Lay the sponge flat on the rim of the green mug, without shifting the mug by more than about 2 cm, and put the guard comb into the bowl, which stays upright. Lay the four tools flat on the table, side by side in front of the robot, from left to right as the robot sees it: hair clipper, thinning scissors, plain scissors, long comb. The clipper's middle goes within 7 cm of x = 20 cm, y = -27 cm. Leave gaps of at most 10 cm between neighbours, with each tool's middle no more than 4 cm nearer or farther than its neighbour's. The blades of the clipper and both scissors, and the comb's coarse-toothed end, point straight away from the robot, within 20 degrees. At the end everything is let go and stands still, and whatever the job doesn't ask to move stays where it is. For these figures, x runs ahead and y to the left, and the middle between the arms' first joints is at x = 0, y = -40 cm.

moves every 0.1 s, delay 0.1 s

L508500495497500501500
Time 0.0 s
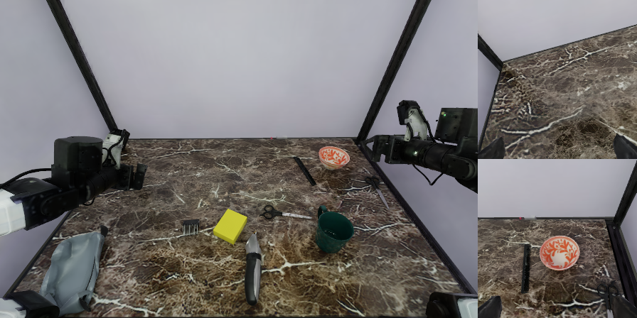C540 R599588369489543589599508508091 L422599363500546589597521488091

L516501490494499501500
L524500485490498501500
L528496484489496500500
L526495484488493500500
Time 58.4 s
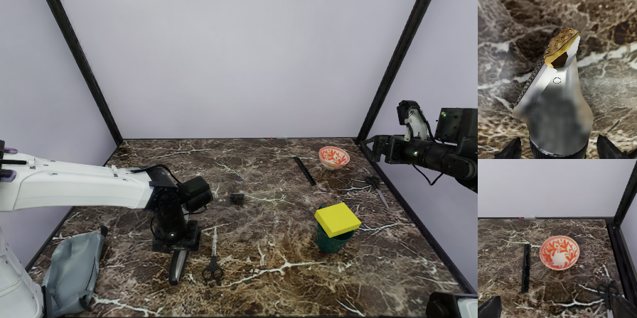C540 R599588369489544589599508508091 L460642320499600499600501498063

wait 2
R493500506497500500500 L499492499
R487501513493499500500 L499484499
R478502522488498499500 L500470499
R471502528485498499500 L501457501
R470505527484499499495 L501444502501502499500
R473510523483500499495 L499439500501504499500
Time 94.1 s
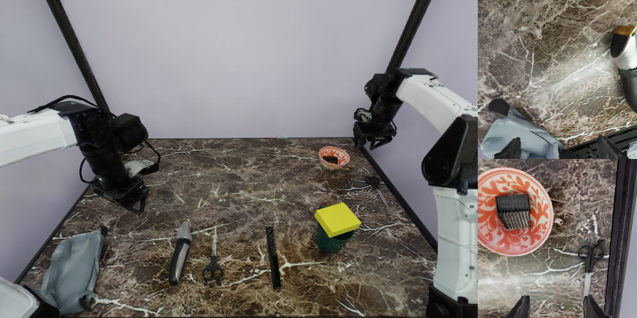C540 R608610390507598517600494496044 L430611333500600499589500454063

R530504468491503494500
R522503478493502495500
R518501484495501496500
R516502486496501496500
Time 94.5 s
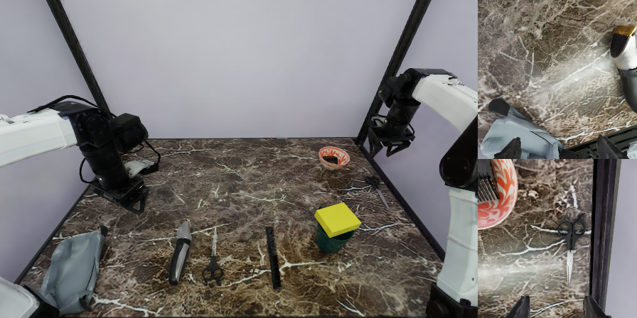C540 R616610381510599509599490493044 L430611333500600499589500454063

R516503484495501497500
R516501486496501497500
R513500491497501497500
R512501491497501497500
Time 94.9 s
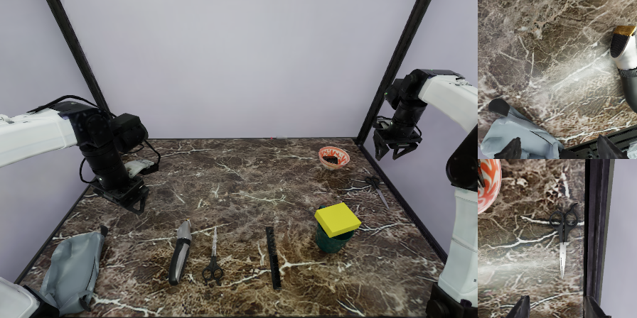C540 R619610378511599506599489493044 L430611333500600499589500454063

R510502490497501497500
R511502489496501497500
R512501490497501497500
R511500493498501497500
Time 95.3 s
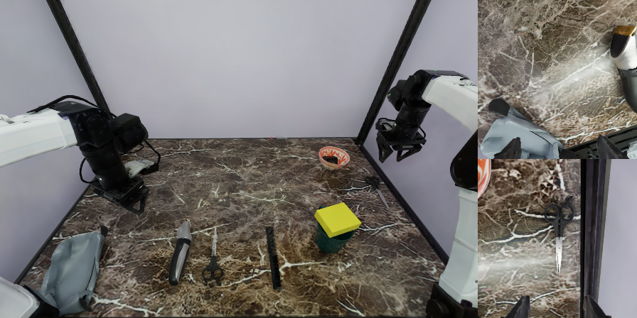C540 R620610375512599504599488493044 L430611333500600499589500454063

R509502494498500497500
R507502496498500497500
R506502498
R506502499
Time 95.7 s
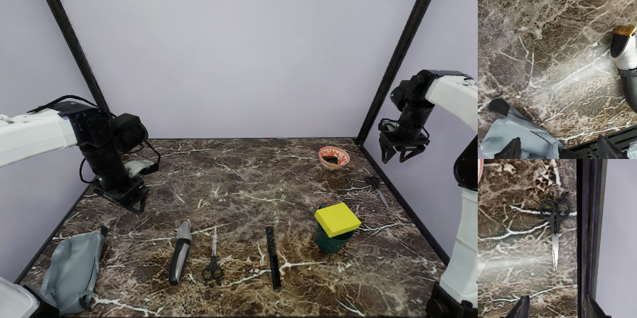C540 R622610374513599504599488493044 L430611333500600499589500454063

R505502499
R505502499
R504502499
R502502500
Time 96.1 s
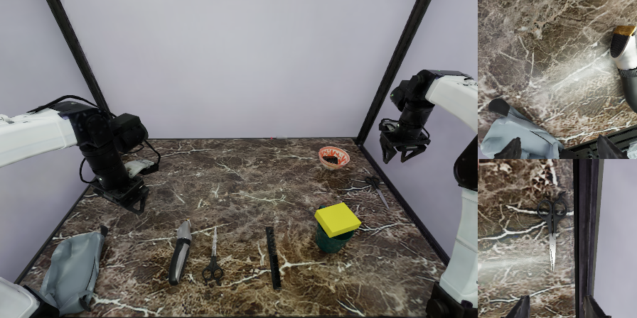C540 R622610374514599503599486493044 L430611333500600499589500454063

R501502500
hold
R499502500
R499502500
R499502500
hold
R499502501
R499502501
R499502501
R500502501
R501511502499500502500
R501521504498501504500
R502535505497501505500
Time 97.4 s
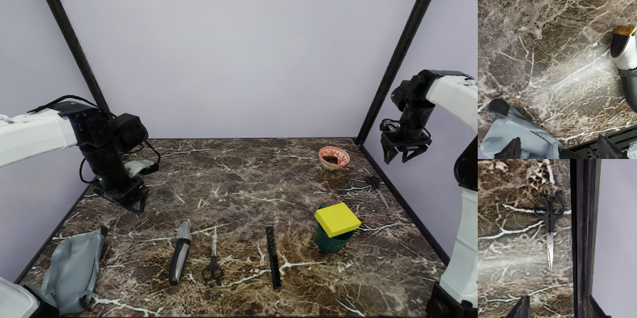C540 R623610374515599503599485493044 L430611333500600499589500454063

R503548505496501507500
R502554506497501507500
R501553508499500506500
R500548509502500505500
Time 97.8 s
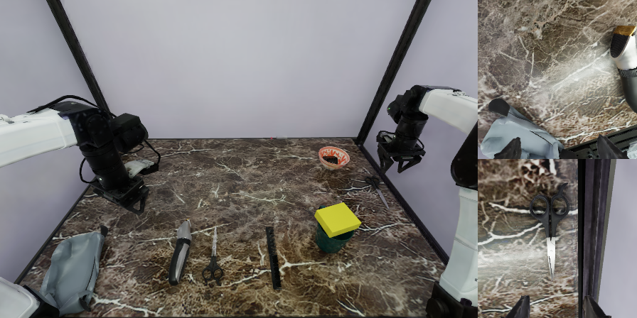C540 R625622373511599496599489492044 L430611333500600499589500454063

R499543510503499504500
R499530509503500503500
R500526509503500502500
R499524507503500502500
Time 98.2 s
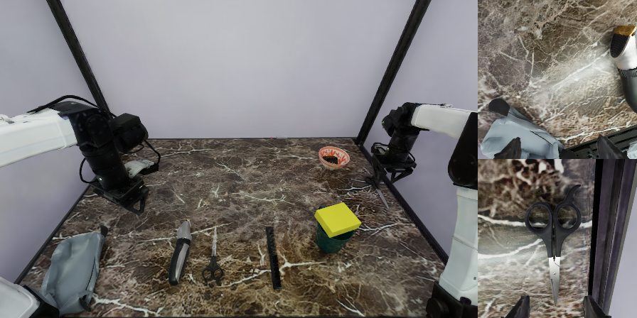C540 R625633374509600496599491492044 L430611333500600499589500454063

R499521504
R499521503
R499519504
R499517502
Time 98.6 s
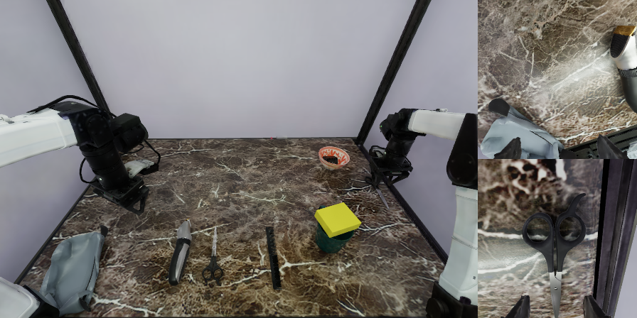C540 R625638375509600497599491491044 L430611333500600499589500454064

R499517501
R499517500
R499515500
R498515500
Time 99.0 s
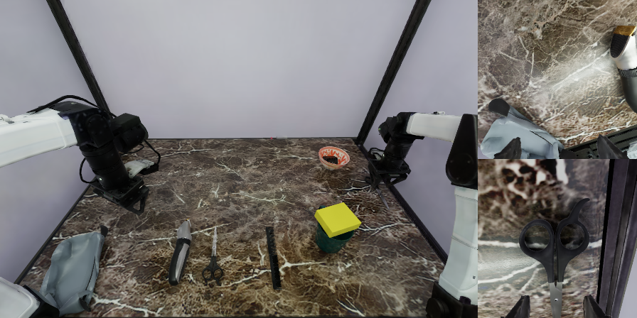C540 R625640375509600498599491491044 L430611333500600499589500454064

R498515500
R498514500
R498514500
R498512499
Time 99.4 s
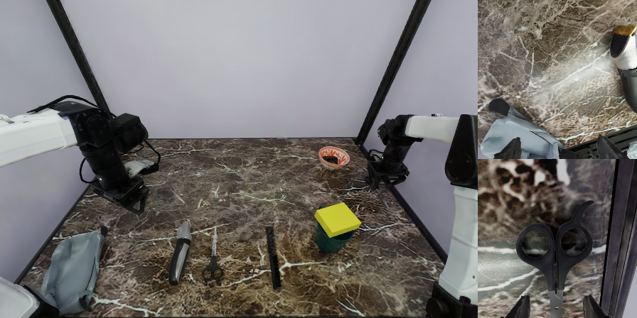C540 R625642375509600498599491491044 L430611333500600499589500454064

R498510499
R498509499
R498508499
R498508499
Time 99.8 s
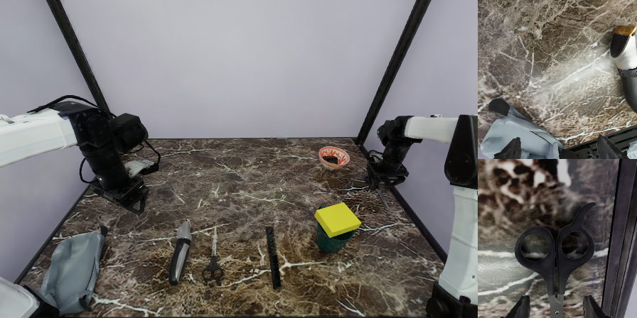C540 R625643375509600498599491491044 L430611333500600499589500454064

R498508498
R499505499
R499502500
hold
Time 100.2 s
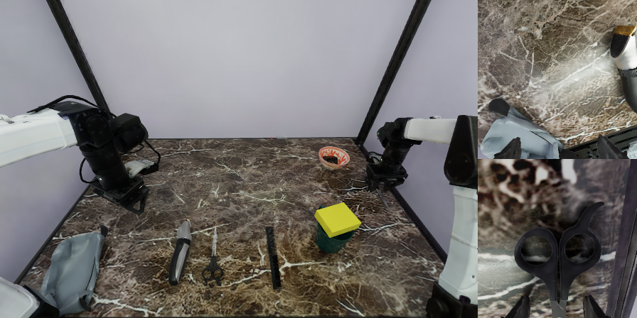C540 R625645375507600498599493491044 L430611333500600499589500454064

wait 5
R500502499
R499502499
R499502499
R499502499499500500488
R499502499499500500488
R500502499499500500481
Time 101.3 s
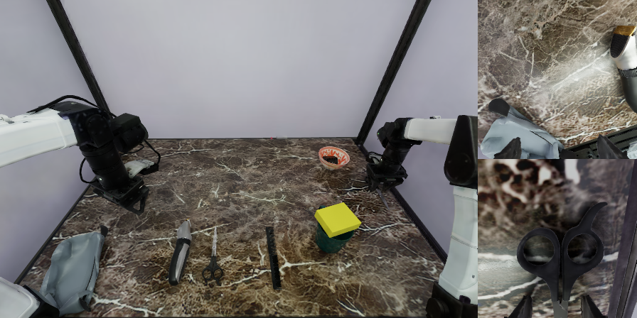C540 R624645375506600498599494491036 L430611333500600499589500454064

R502502499499500499488
R503502499499500498472
R504501499499500498478
R504501499499500498486
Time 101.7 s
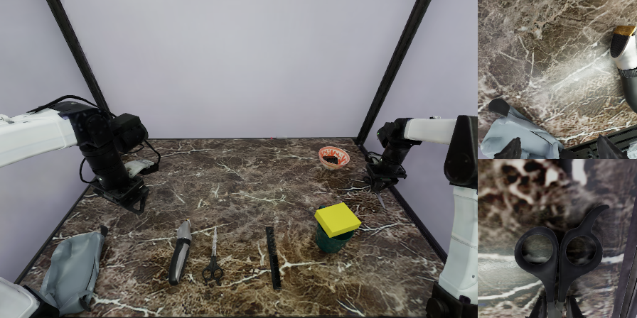C540 R623645375504600499600496491015 L430611333500600499589500454064

R504501499499500498486
R504501499499500498486
R504490499
R504480499
R502466499499494498490
R499453499500487499490
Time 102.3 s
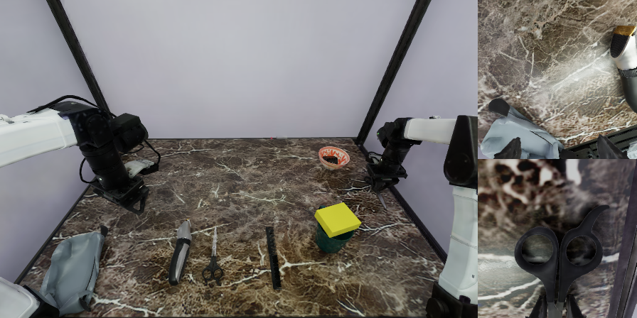C540 R624645375507600497599493492015 L430611333500600499589500454064

R491442498502480501490
R486436498503475503490
R478433494504472503490
R470427493506470504490
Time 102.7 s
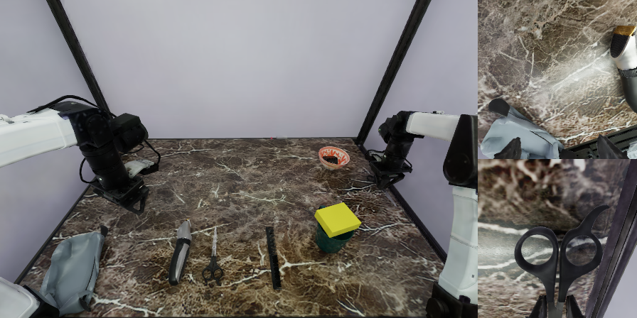C540 R625639373509599492599492508015 L430611333500600499589500454064

R471435496508476503490
R466439494508476504490
R464445491508475504490
R458449486507472504490
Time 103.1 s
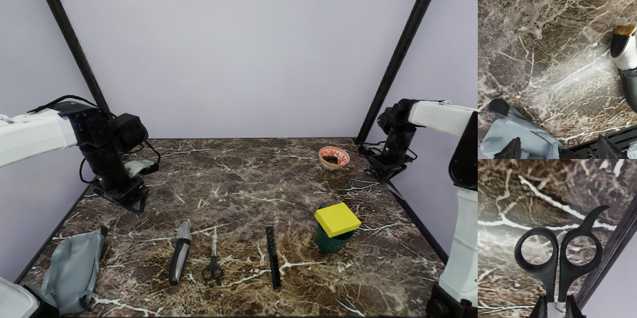C540 R619628371510599494595493531015 L430611333500600499589500454064

R452451482506470505490
R449456478505469505490
R450461478505470505490
R450467476504470506490
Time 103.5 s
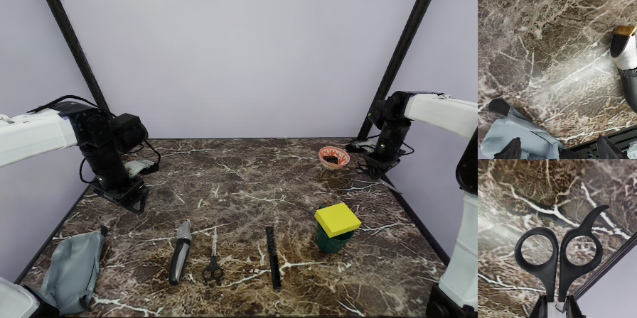C540 R608621367510599498583493555015 L430611333500600499589500454064

R450469476504470506490
R450471476505470506490
R449473476505470507490
R449474476505470507490
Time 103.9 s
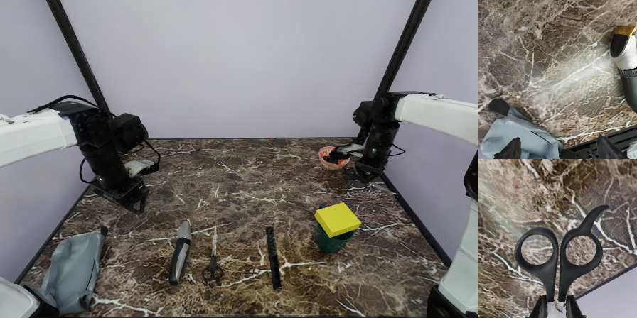C540 R596619361510599498564495577015 L430611333500600499589500454064

R449475478505470508490
R448477478505471508490
R448478478505471508490
R448478478505471509490
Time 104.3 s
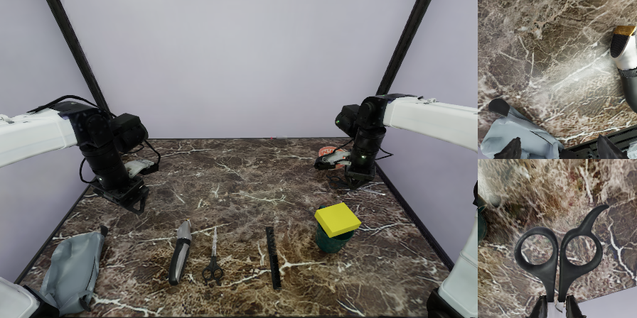C540 R583618355511599500539496592015 L430611333500600499589500454064

R449478478505471509490
R449478478504471509490
R449479477504471509490
R449479476503471510490
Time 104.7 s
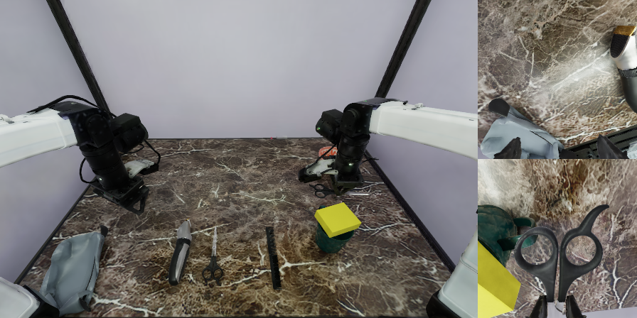C540 R570618349510599502511497599015 L430611333500600499589500454064

R449479475503471510490
R450479474502471510490
R449479473502471510490
R449479474501471510490
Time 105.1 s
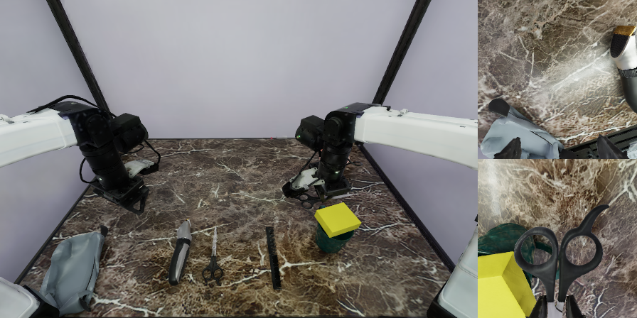C540 R557618343509599504483498599015 L430611333500600499589500454064

R448479475501471511490
R447479476500471511490
R446480476499470510490
R445482476498470509490
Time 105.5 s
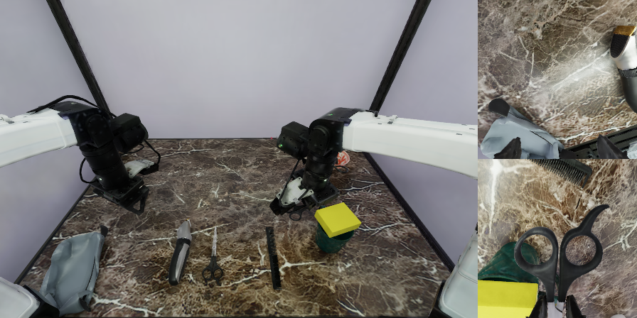C540 R545617337507600507456497590015 L430611333500600499589500454064

R446483474497470509490
R449483472497470508490
R451484470496470508490
R452486469496470507490
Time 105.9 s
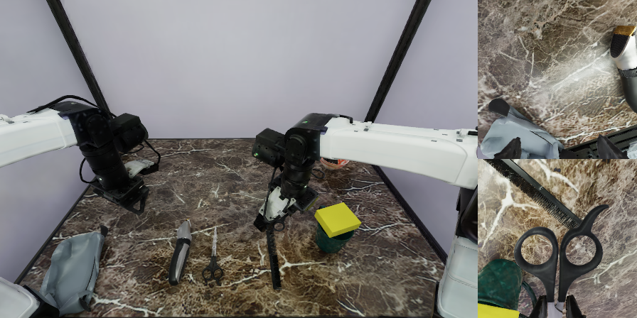C540 R531617333504600508432497574015 L430611333500600499589500454064

R452488468495470507490
R453491469495470507490
R454494469495470507490
R457499470495470507490
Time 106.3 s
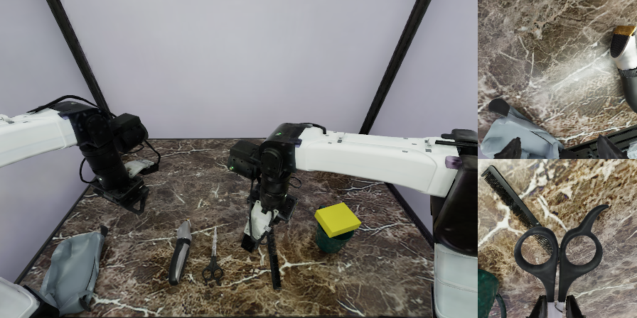C540 R518620327502600507415498552015 L430611333500600499589500454064

R459504471495470507490
R463510475495470508490
R466513479495470509490
R473513484495475509490
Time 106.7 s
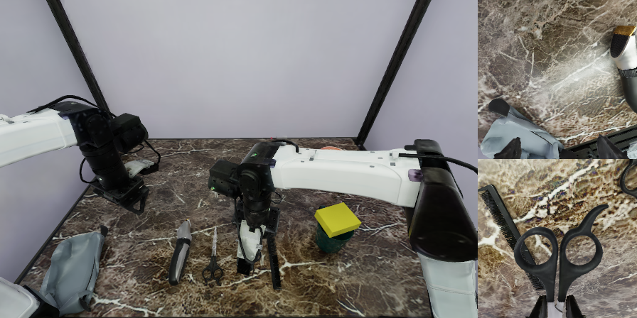C540 R509627322503600505404502527015 L430611333500600499589500454064

R481514486495478509490
R486514486495485508490
R487511487495490508490
R485506488495494508490
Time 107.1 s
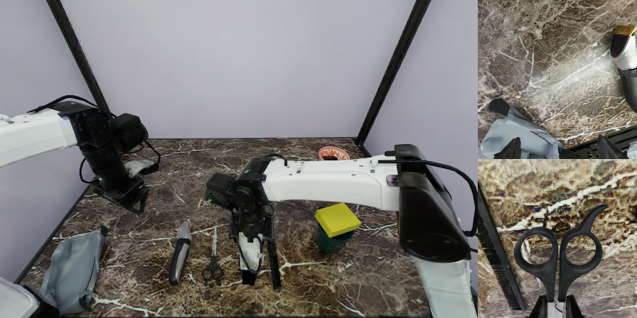C540 R507636321502600505400502509015 L430611333500600499589500454064

R485504488495496508490
R487498488495497508490
R488497487495497507490
R488495487495498507490
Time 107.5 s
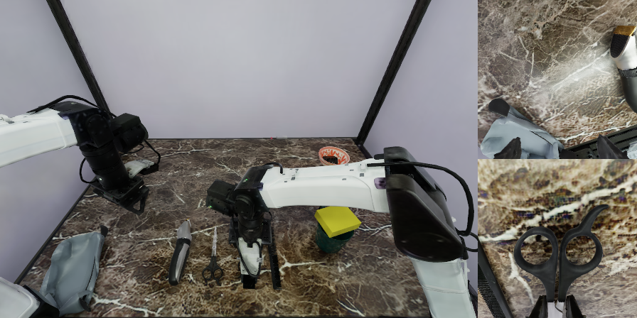C540 R507641321501600505400501507015 L430611333500600499589500454064

R489494487495498507490
R490495487495498506490
R490495486495498506490
R490495487495498506490
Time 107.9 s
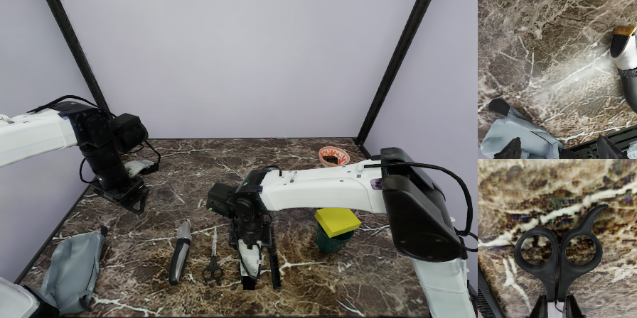C540 R506643321500600505400500507015 L430611333500600499589500454064

R490495487495498506490
R490495487494498506490
R490494487494498506490
R490494487495498506490
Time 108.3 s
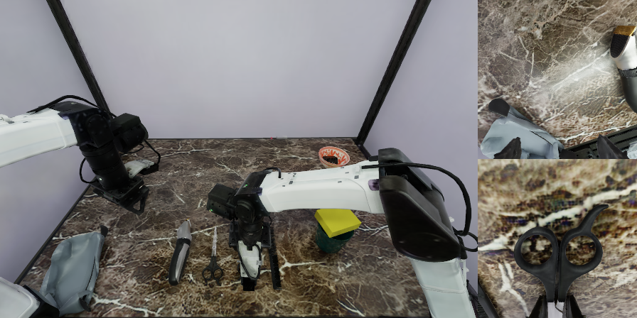C540 R506644321500600505400499506015 L430611333500600499589500454064

R491494487495498506490
R491494487495499505490
R491494487495499505490
R492494487495499505490
R492494488495499505490
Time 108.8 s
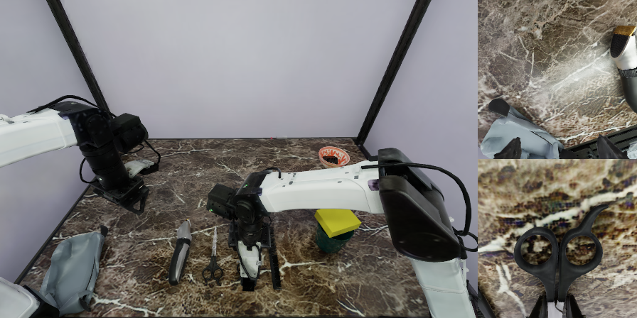C540 R506644321499600504400498506015 L430611333500600499589500454064

R494493489496499504490
R495493490496499503490
R496492492497499503490
R497492493498499502490
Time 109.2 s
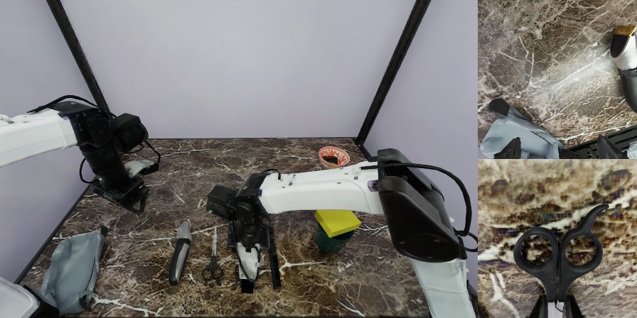C540 R504645319497600502400496505015 L430611333500600499589500454064

R498492496
R499493497
R500493498
R500494499
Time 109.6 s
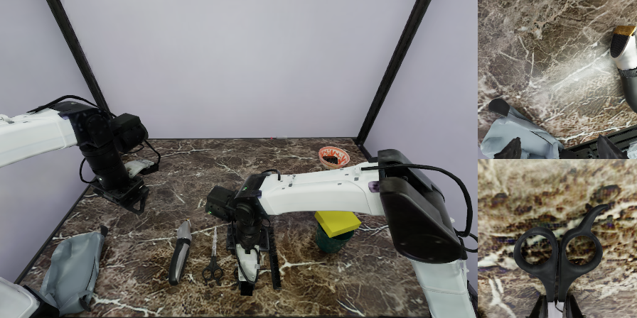C540 R504645318495600501400495505015 L430611333500600499589500454064

R501495501
R502495504
R502496505
R501497505
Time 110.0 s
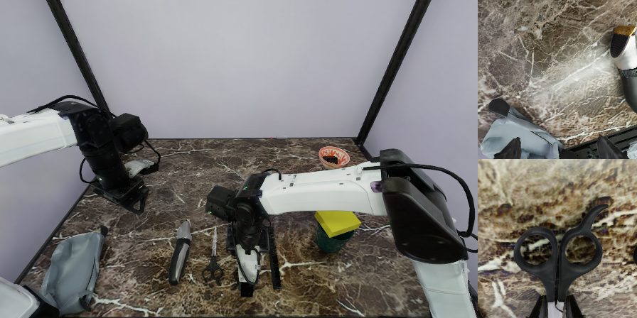C540 R504644317495600499400495504015 L430611333500600499589500454064

R500498505
R501500505
R501500505
R500500504
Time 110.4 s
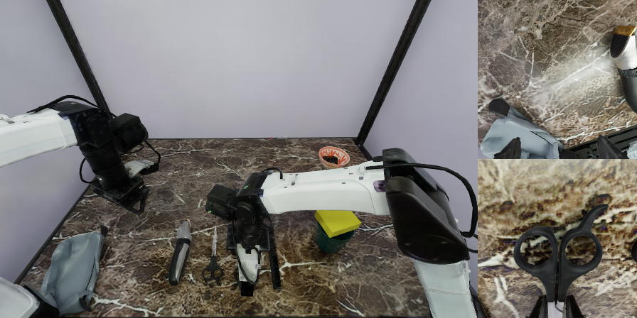C540 R504643317495600500400495504015 L430611333500600499589500454064

R500500503
R500500502
hold
hold
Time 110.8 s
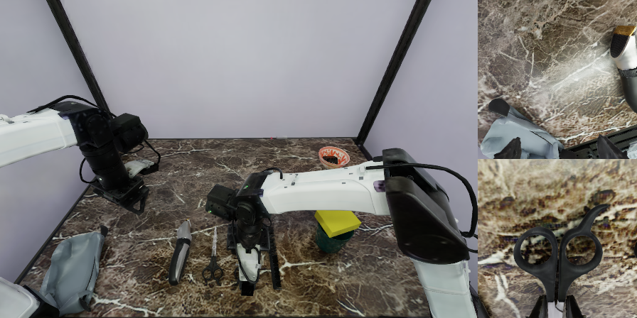C540 R504643317495600501400495504015 L430611333500600499589500454064

R499500501500501501518
R499500501500501501518
R499500501500500501517
hold
hold
